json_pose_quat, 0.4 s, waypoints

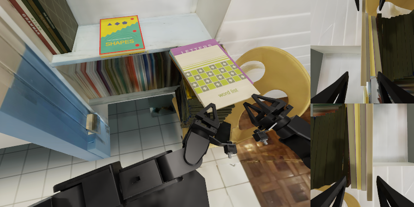R 463 -311 29, 80 59 -3, 3 0 100, 49. L 422 -153 42, 87 -50 1, 0 -1 -100, 49. Base. Camera 220 23 445, 50 0 -87, -1 -100 -1
{"right": {"position": [0.463, -0.311, 0.029], "rotation": [0.308, 0.329, 0.637, 0.626], "gripper": 0.049}, "left": {"position": [0.422, -0.153, 0.042], "rotation": [0.351, -0.355, 0.609, -0.616], "gripper": 0.049}, "base": [0.000, 0.000, 0.000]}

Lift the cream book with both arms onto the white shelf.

{"right": {"position": [0.487, -0.304, 0.039], "rotation": [0.315, 0.320, 0.636, 0.628], "gripper": 0.050}, "left": {"position": [0.442, -0.161, 0.042], "rotation": [0.355, -0.354, 0.608, -0.616], "gripper": 0.050}}
